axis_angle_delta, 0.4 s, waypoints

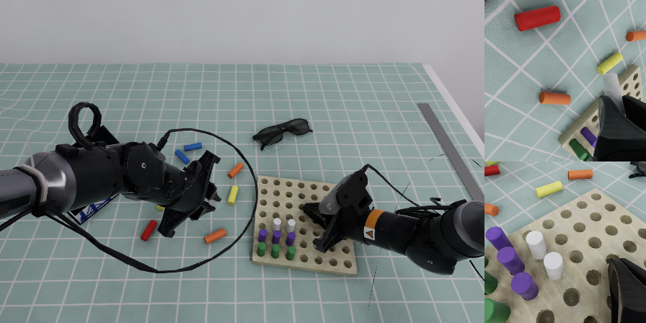R 331 -114 25, 58 60 -55, 71 -70 -1, 0. L 319 75 80, 34 -40 -85, 67 -53 52, 12. Camera 25 32 554, 63 -2 -78, -2 -100 2

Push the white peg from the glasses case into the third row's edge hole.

right position: -0.2 -0.2 -0.4; rotation: -0.63 0.78 -0.01 2.4
left position: -0.6 -4.5 0.5; rotation: -0.32 0.86 0.40 21.4; gripper: 0.0
